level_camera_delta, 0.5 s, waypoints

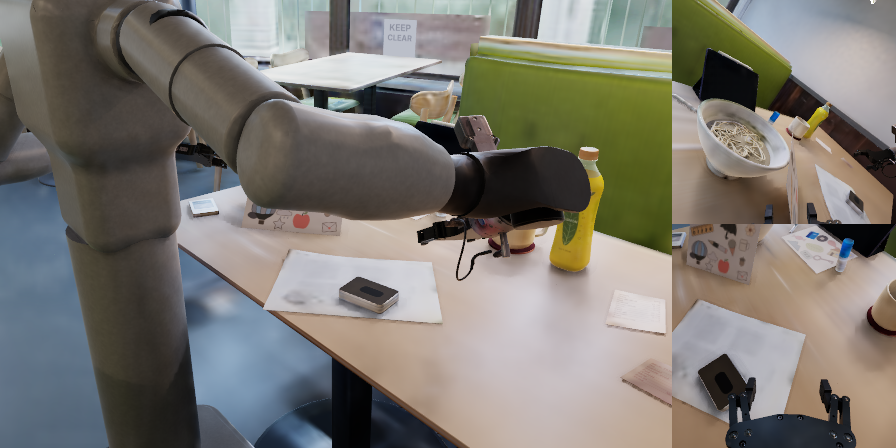R 178 382 821, -19 58 79, 98 4 21, 71. L -245 389 1250, 98 12 -15, -4 -61 -79, 37. Camera 511, 0 40 92, 100 0 0

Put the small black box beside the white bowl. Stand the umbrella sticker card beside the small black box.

R490530510487449488500 L492504468488506489493
